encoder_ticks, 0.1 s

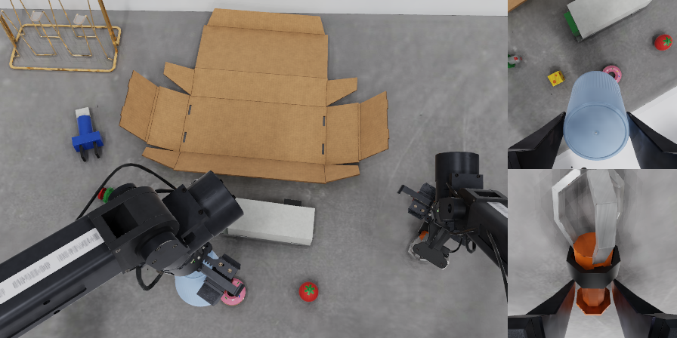R joints -3 93 48 -23 11 -151, 336 -355 22, 33 -22 -92, 56 83 0, 39. L joints -53 87 83 -76 -4 -18, 192 73 180, 14 -10 -99, -56 -83 1, 63. Camera 1 -3 853, 45 -1 -89, 1 -100 1
2010,3105,2593,1788,2179,335,39,1449,3036,2991,1187,2001,1842,63

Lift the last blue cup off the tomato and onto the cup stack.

2021,3054,2616,1708,2182,344,39,1503,2973,2956,1149,1990,1809,52
